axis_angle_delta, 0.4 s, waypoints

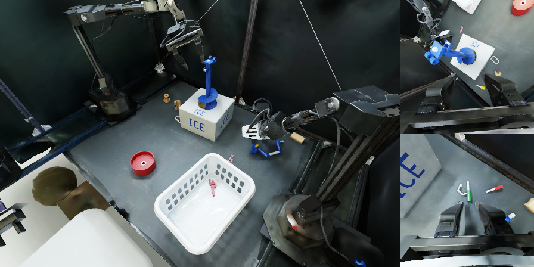R 266 -180 27, 55 40 -73, 61 -79 2, 28. L 228 128 273, -11 -55 -83, -58 71 -39, 61. Camera -345 -354 654, 54 42 -73, 62 -79 0

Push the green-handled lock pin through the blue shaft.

right position: 1.0 1.1 -1.5; rotation: 0.65 0.33 -0.68 0.3; gripper: 2.8
left position: 0.0 0.0 0.0; rotation: -0.18 -0.10 -0.98 0.1
